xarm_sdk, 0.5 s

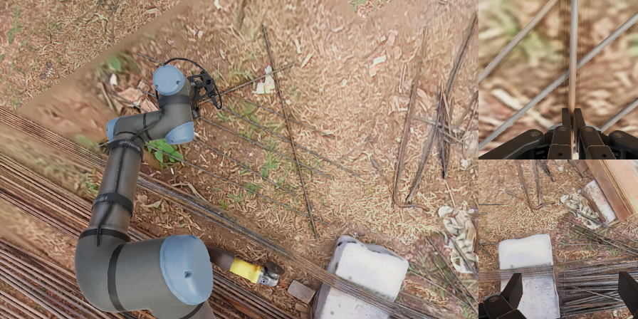R 366 -304 517, 47 1 -88, 2 -100 0, 88. L 668 592 17, 0 0 -100, -64 -77 0, 5. Camera 594 280 1059, -2 8 -100, 47 -88 -8
right.set_servo_cartesian([366.1, -304.3, 517.0, -179.8, -28.2, 1.0])
right.set_gripper_position(850)
left.set_servo_cartesian([668.4, 592.4, 17.4, 179.9, 0.0, -39.7])
left.set_gripper_position(51)

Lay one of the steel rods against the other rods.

left.set_servo_cartesian([668.7, 592.5, 40.9, 180.0, 0.0, -39.7])
left.set_gripper_position(4)
